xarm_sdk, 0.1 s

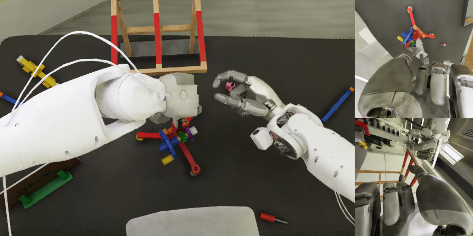R 502 -50 239, -6 99 15, -90 -12 42, 25, tips -49 -74 196, -45 -105 196, -28 -73 100, -8 -77 94, 10 -85 84. L 444 43 258, 25 9 -96, 44 -90 3, 22, tips -48 77 193, -47 109 192, -28 77 99, -7 79 94, 11 85 83. Camera 170 35 1015, 32 1 -95, 2 -100 0
right.set_servo_cartesian([502.1, -50.3, 239.4, 71.0, 63.3, 166.3])
right.set_gripper_position(224)
right.move_thumb(-48.5, -73.7, 196.5)
right.move_index(-45.1, -104.7, 196.2)
right.move_middle(-28.2, -73.2, 99.6)
right.move_ring(-8.3, -77.1, 94.0)
right.move_little(10.1, -84.6, 84.0)
left.set_servo_cartesian([444.0, 43.1, 257.8, 178.5, -15.4, 26.3])
left.set_gripper_position(199)
left.move_thumb(-47.7, 77.3, 192.8)
left.move_index(-47.1, 108.5, 191.5)
left.move_middle(-28.2, 76.6, 99.0)
left.move_ring(-7.4, 79.0, 93.8)
left.move_little(11.1, 85.4, 83.4)

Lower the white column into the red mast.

right.set_servo_cartesian([502.1, -50.2, 239.5, 71.1, 63.4, 166.4])
right.set_gripper_position(251)
right.move_thumb(-48.2, -74.3, 196.2)
right.move_index(-44.9, -104.1, 195.9)
right.move_middle(-28.3, -73.3, 99.5)
left.set_servo_cartesian([444.0, 43.1, 252.8, 178.6, -15.4, 26.1])
left.set_gripper_position(0)
left.move_thumb(-47.9, 77.0, 192.9)
left.move_index(-47.1, 108.6, 191.6)
left.move_middle(-28.1, 76.6, 99.1)
left.move_ring(-7.5, 79.1, 93.8)
